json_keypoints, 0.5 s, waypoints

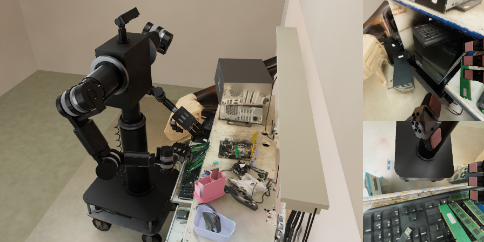R 294 -87 -11, -82 43 -38, 57 57 -58, 100, tips -32 88 165, 24 193 213, 20 219 189, 21 238 158. L 280 273 -26, 2 -41 -91, -90 -41 17, 97, tips -28 -95 161, 14 -197 199, 8 -221 173, 7 -239 143. Camera 864 -1477 1323, -28 78 -56, 94 34 0
{"right": {"points": [392.6, -139.1, 34.2, 260.0, -121.5, 23.8, 329.0, -52.5, -46.1], "thumb": [-32.1, 87.8, 164.6], "index": [24.0, 193.1, 213.4], "middle": [20.5, 219.4, 189.4], "ring": [20.6, 237.9, 158.3]}, "left": {"points": [277.0, 322.8, 83.5, 227.3, 249.2, -16.0, 331.7, 297.1, -35.4], "thumb": [-27.8, -95.0, 161.0], "index": [14.5, -196.9, 198.7], "middle": [8.1, -220.6, 173.2], "ring": [7.4, -238.8, 142.7]}}

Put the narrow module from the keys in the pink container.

{"right": {"points": [396.1, -124.8, 4.2, 263.6, -106.8, -6.0, 332.3, -38.0, -75.8], "thumb": [-31.5, 88.4, 163.9], "index": [23.8, 193.0, 213.3], "middle": [20.9, 219.5, 189.5], "ring": [21.8, 236.3, 156.9]}, "left": {"points": [276.9, 323.2, 83.3, 227.4, 249.4, -16.1, 331.5, 297.3, -35.5], "thumb": [-27.8, -95.2, 160.5], "index": [14.2, -196.7, 198.6], "middle": [7.9, -220.5, 173.1], "ring": [7.3, -238.8, 142.7]}}
